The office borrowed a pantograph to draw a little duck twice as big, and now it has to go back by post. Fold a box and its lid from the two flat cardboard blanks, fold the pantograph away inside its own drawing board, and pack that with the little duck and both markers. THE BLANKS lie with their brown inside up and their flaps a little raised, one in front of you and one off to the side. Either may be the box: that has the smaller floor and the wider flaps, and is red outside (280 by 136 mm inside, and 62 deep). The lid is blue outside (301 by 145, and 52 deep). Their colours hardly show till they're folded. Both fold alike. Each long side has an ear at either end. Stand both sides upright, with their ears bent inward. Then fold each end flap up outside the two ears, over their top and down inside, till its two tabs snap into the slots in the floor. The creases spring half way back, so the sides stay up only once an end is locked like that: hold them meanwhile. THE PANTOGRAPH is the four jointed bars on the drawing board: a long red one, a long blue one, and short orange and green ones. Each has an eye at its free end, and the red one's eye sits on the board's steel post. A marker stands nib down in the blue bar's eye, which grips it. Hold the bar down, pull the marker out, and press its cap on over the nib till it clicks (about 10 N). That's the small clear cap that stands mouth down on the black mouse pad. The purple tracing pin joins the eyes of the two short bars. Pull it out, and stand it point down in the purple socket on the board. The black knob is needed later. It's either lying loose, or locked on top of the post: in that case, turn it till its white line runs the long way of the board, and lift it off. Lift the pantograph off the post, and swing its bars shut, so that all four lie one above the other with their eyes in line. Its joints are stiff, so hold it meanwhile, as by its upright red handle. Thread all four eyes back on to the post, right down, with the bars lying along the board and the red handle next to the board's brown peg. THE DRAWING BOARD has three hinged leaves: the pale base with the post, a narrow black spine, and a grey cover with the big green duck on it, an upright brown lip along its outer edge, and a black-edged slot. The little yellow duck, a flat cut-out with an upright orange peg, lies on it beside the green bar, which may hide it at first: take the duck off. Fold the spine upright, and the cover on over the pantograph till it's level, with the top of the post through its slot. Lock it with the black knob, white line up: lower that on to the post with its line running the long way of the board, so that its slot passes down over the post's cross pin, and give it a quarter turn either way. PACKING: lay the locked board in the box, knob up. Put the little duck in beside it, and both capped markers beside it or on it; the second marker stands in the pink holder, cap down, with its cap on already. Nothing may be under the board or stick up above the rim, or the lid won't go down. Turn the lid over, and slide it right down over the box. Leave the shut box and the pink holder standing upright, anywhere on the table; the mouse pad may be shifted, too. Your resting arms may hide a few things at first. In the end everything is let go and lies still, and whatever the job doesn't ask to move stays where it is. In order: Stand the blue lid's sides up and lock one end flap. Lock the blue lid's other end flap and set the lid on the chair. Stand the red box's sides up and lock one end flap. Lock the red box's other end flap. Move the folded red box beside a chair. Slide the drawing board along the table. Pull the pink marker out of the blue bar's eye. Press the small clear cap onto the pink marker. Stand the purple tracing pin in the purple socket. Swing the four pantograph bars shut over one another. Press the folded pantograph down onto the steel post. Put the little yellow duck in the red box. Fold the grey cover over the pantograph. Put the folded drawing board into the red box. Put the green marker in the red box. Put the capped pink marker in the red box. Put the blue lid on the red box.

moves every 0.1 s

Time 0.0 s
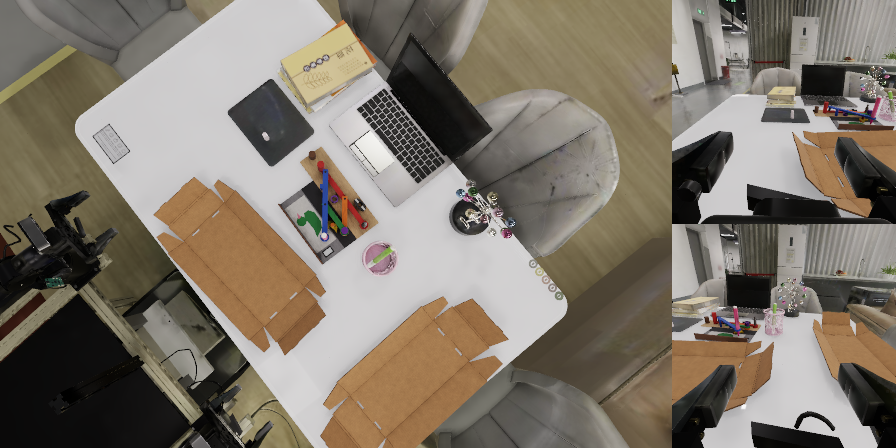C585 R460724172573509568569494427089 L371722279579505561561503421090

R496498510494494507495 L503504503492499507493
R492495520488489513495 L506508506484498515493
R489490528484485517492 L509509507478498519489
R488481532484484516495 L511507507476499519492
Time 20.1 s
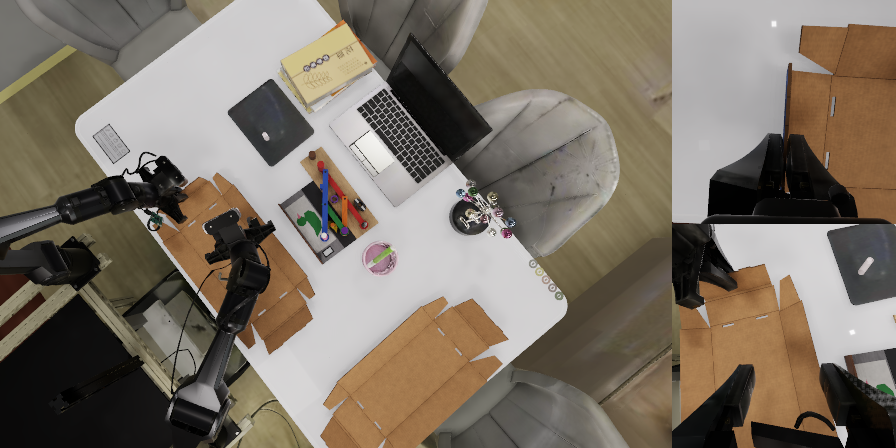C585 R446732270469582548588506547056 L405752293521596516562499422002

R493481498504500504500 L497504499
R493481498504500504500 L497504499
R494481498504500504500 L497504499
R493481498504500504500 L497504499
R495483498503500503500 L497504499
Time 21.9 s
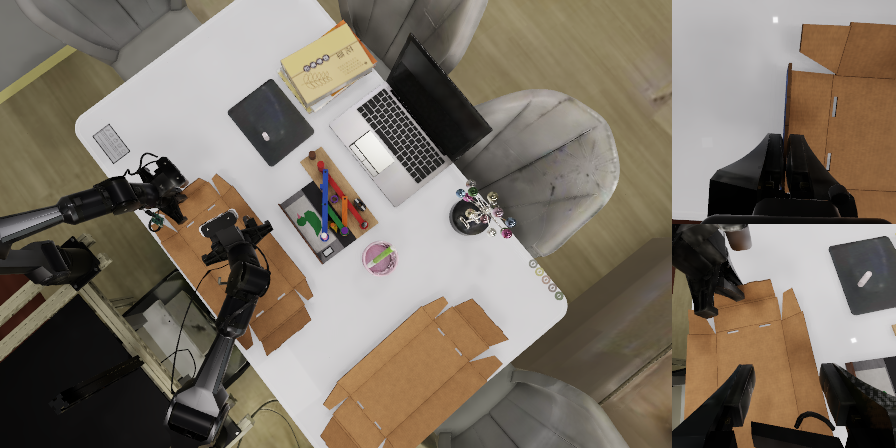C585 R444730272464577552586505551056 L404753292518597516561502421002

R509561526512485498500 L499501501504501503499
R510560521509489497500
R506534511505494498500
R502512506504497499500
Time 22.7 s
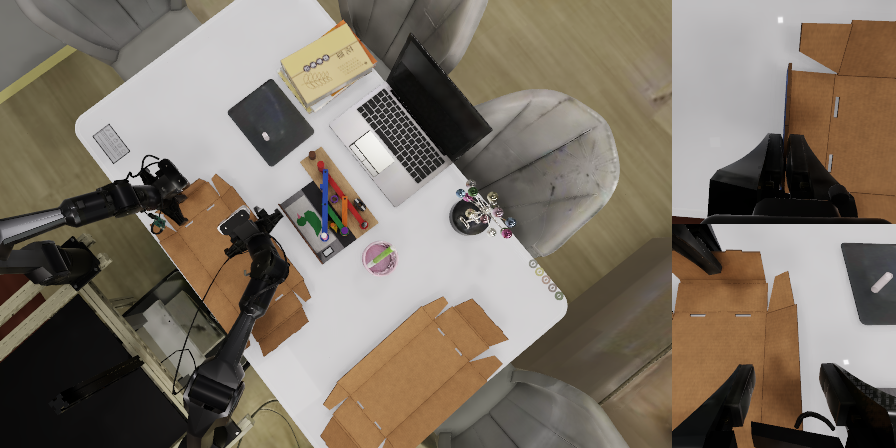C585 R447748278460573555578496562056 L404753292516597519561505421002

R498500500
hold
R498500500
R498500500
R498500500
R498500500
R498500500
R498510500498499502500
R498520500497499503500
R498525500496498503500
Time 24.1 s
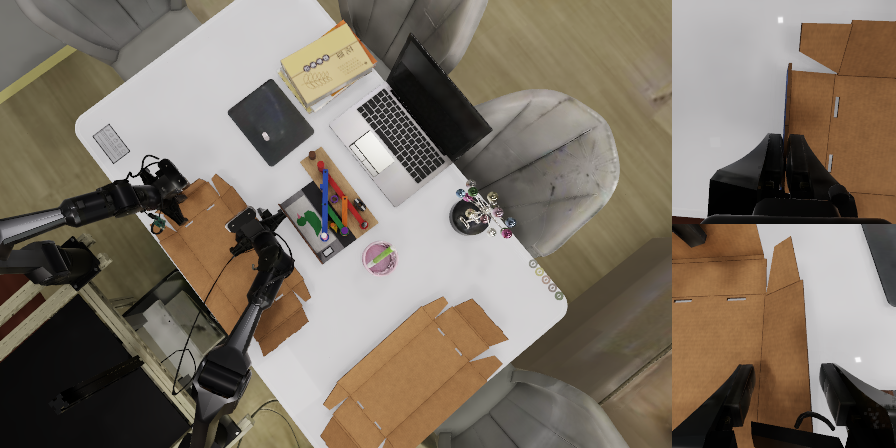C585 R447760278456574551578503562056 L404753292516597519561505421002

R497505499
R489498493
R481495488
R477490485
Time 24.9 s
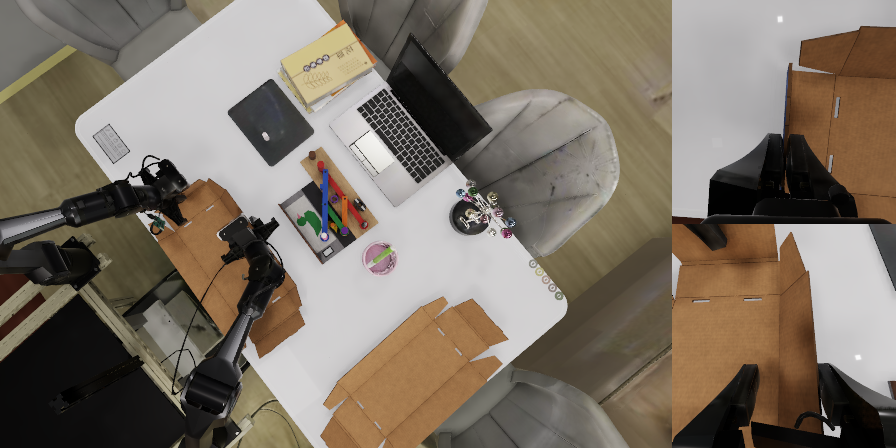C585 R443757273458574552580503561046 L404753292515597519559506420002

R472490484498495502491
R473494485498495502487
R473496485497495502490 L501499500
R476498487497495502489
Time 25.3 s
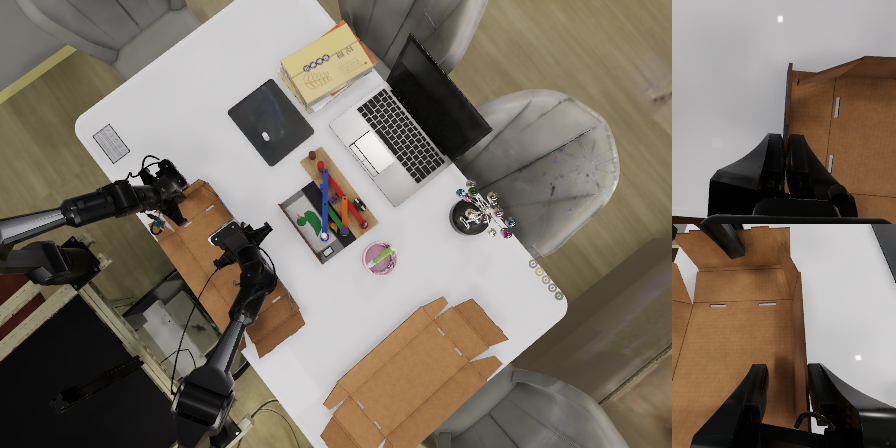C585 R439754270458574552580502560030 L404753292515597519559506420002

R479499489497495502493
R484501492497494502492 L502499500
R487503494496493503494 L502498500
R488506498496493503494 L502498501
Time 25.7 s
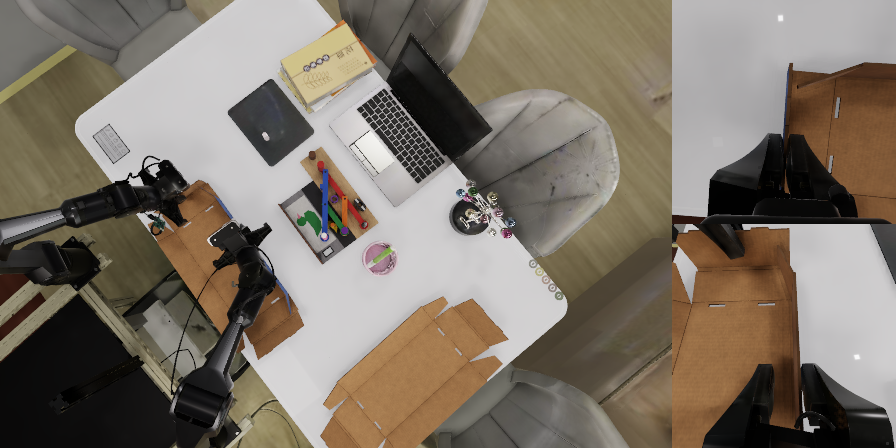C585 R439754270459574553580502560021 L403753292515597519559506420002

R488510501497494503500 L502498501
R489513503497495502495 L502498501
R491514504498496502500 L503498501
R490512502498496502500 L503498500
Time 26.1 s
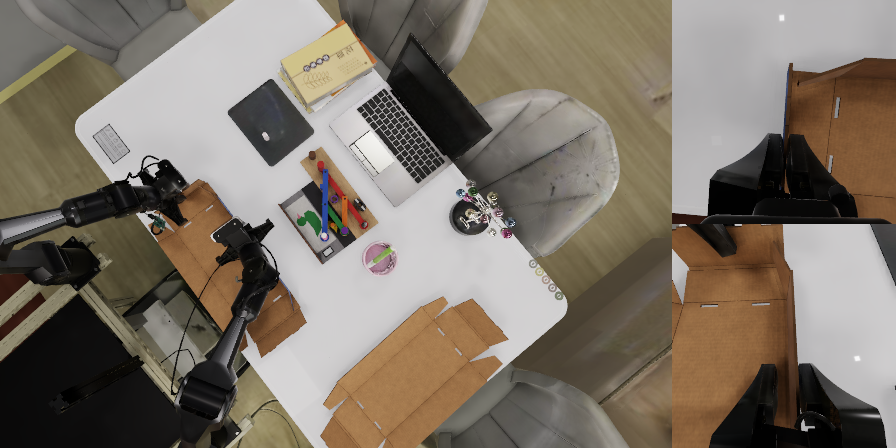C585 R440757273458574553579502561016 L403753292515597519561506421002

R491511502498496501500 L503498500
R492511502498496501500 L503498501
R493511503498496501500 L502498501
R492509501498496501500 L502498501
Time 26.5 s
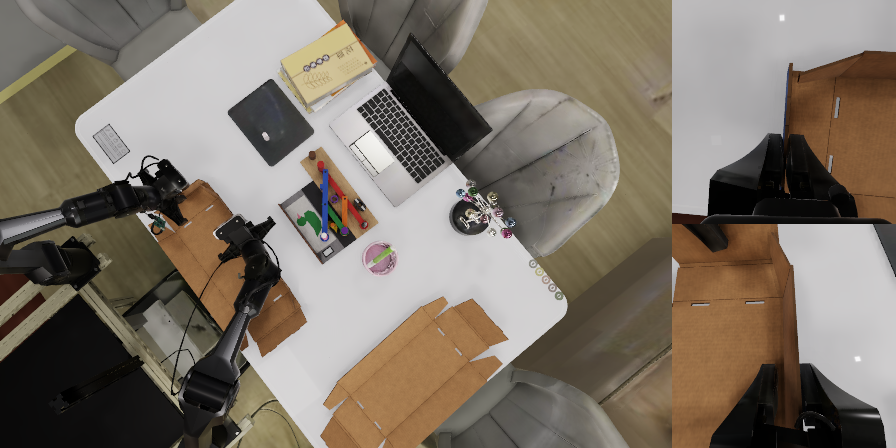C585 R441759274458574553579502561016 L403753292515597519561506421002

R494505501499497501485 L503498501
R496502501499497500485 L503498500
R496503502499496500500 L503498500
R499503503
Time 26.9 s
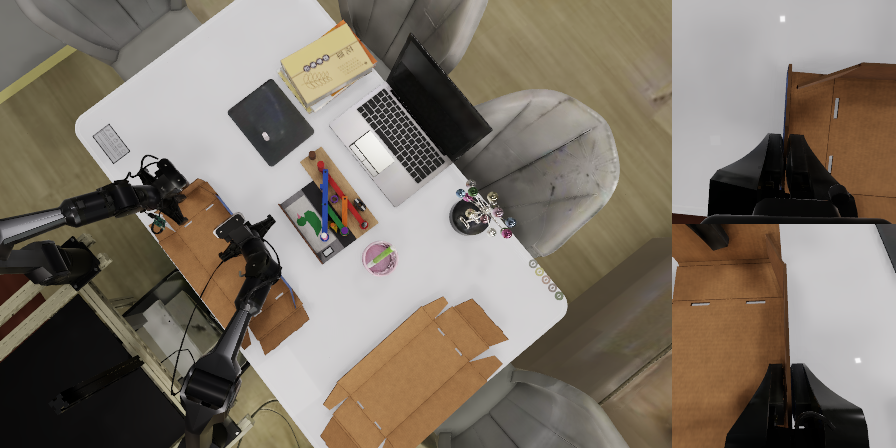C585 R440759275457574552578502562003 L403753293515597519562506422002

R499502502
R498502501 L502499500
R497502500 L502499499
R497503500 L502499499
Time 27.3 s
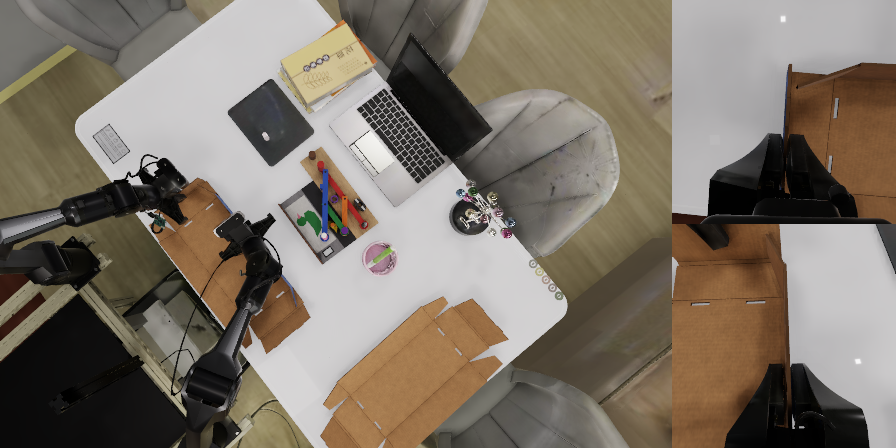C585 R441759276457574552578502563003 L403753293515597519562506422002

R497503500 L502499499
R497502500 L502499499
R497502500 L502499499
R497502500 L502499499
R497503500
R497503500
R498502500
R498502499
R498503499
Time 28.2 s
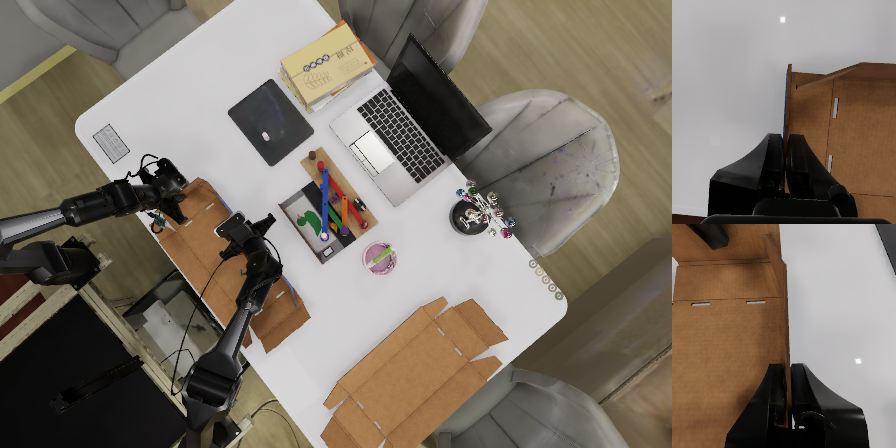C585 R441759276457574552578502563003 L404753293515597519562506422002

R497503499
R497503499
R497503499 L500500499500501500529
R498502500 L500500499500501500529
R498502499 L499491511499499500535
R498501500 L496482523497496500518
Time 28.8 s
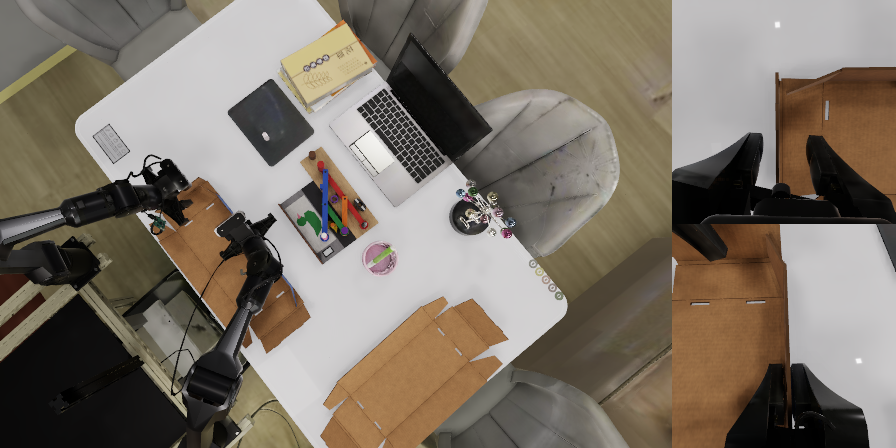C585 R441760276456574552578502563003 L406751294519596519558505418041

R498501499 L503480531497495500513
L509484533497495501506
L520491533498495502500
R498501499 L527494533498495502500
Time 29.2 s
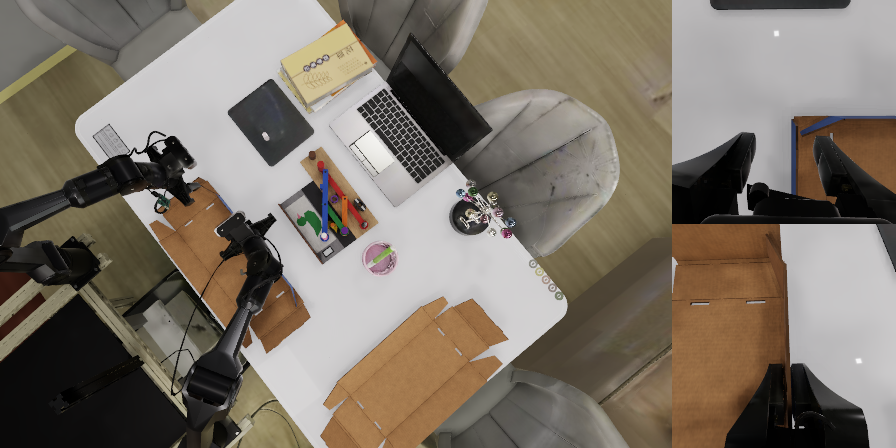C585 R441760276456574552578502563003 L414745305521596520557504418050

R498501499 L524501529498495502500
L518507524498495501500
L506519514498495501500
L497527507498495501500
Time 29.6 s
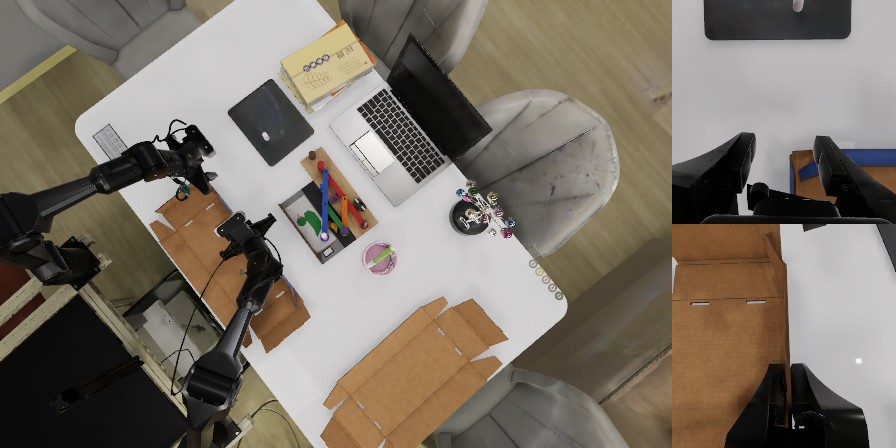C585 R441760276456574552578502563003 L422748311521596519557504418050

L486520495499495500500
L478511485499495500500
L472504479499495500500
L473498476499495500500
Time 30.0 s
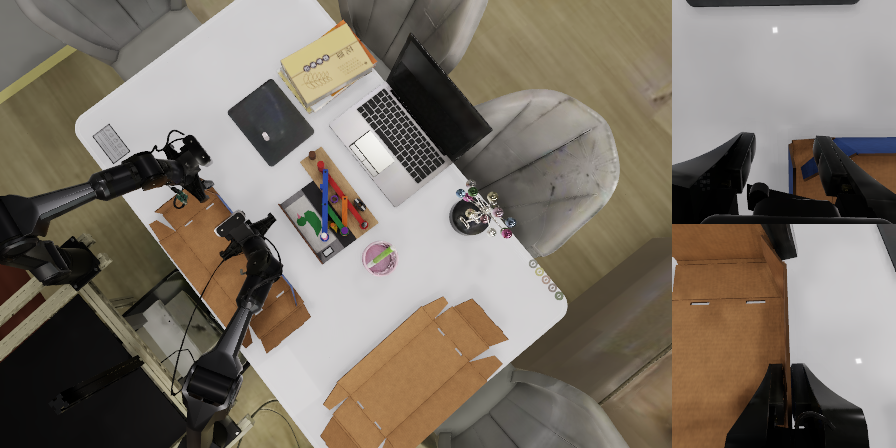C585 R441760276456574551578502563003 L417754306520596518557503418050

L474499474499496500500
L474501471499496501500
L462494474498495503500
L451485479498494504500
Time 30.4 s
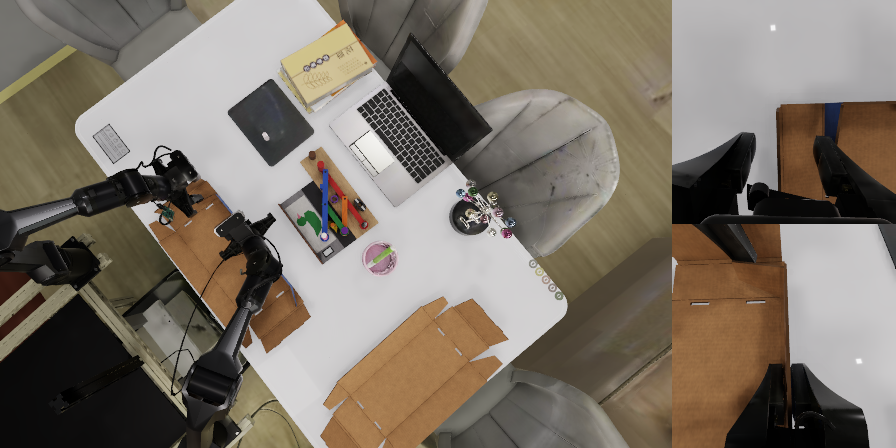C585 R440760276456574551578502563003 L410752297520596517556503417050

L445485480500494501500
L443490478501494500500
L441499473502495498500
L443504470504496496500
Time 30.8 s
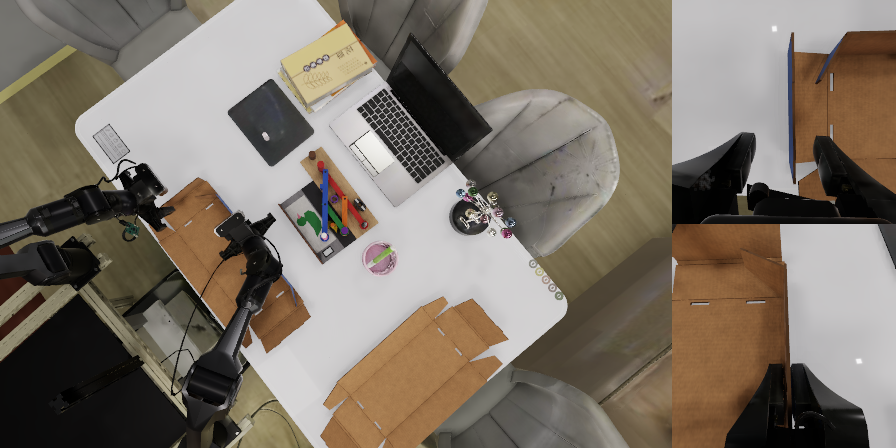C585 R440760276456574551578502563003 L393748288523595520557503418050

L443506468504496495500
L444506467504495496500
L457515476502495497500
L470526484501495499500
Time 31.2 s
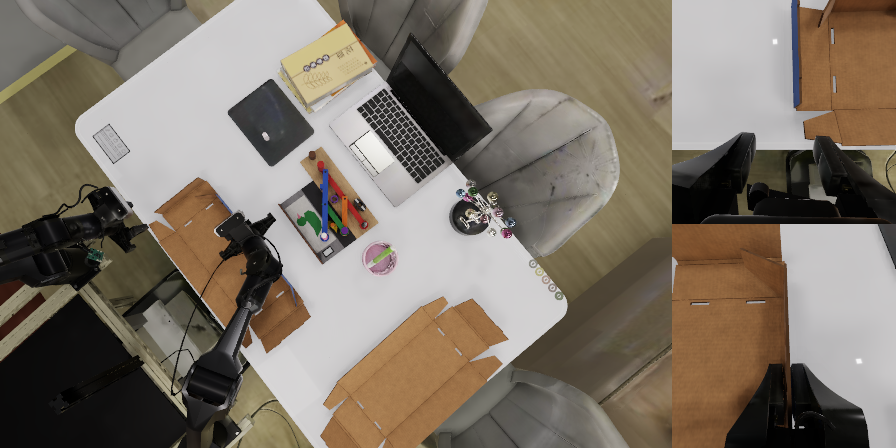C585 R440760276456574551578502563003 L378749277530592525557504418050

L482537492499496501500
L489543496498496502500
L500531503498496502500
L508518508498496502500
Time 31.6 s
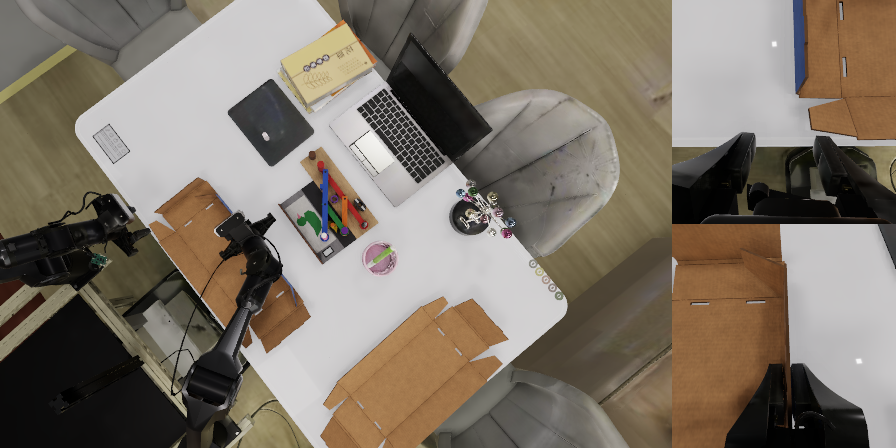C585 R440760276456574551578502563003 L377757276532591526557503418050

L512509511498496502500
L514506513498495502500
L516497512498496502500
L518489510498496503500
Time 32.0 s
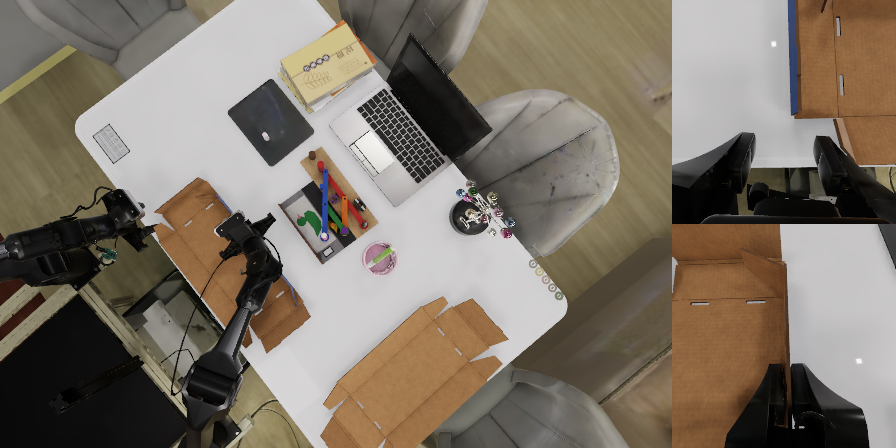C585 R440760276456574551578502563003 L383756279532591526556503417050

L518484506499496503500
L516485501498495504500
L495491493496494506500
L474497489494493509500
